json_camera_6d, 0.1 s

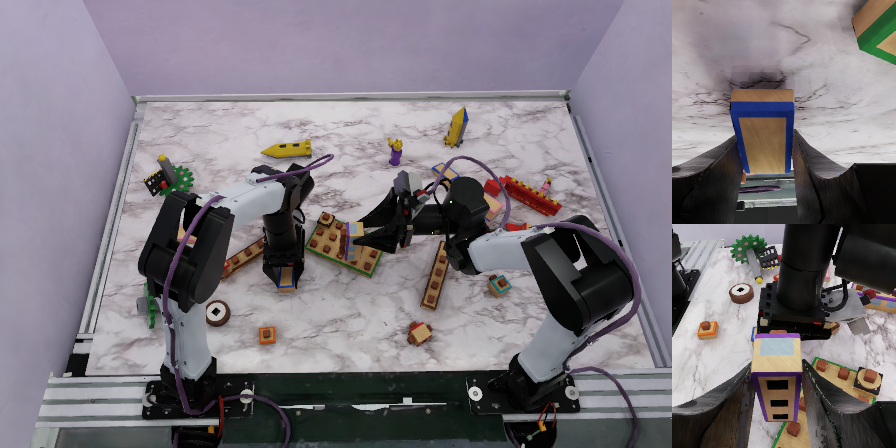R 44 15 898, -100 3 -4, -4 -84 54, 31. L -102 118 999, 4 66 75, 100 -5 -1, 31. Camera 944, 0 -50 -87
{"right": {"position": [0.044, 0.015, 0.898], "rotation": [0.016, -0.542, -0.840, -0.043, -0.840, 0.541], "gripper": 0.031}, "left": {"position": [-0.102, 0.118, 0.999], "rotation": [-0.028, -0.750, 0.661, 0.999, -0.050, -0.015], "gripper": 0.031}}

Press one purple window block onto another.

{"right": {"position": [0.044, 0.015, 0.898], "rotation": [0.015, -0.543, -0.839, -0.043, -0.839, 0.542], "gripper": 0.000}, "left": {"position": [-0.106, 0.128, 1.001], "rotation": [-0.035, -0.726, 0.686, 0.999, -0.032, 0.017], "gripper": 0.000}}
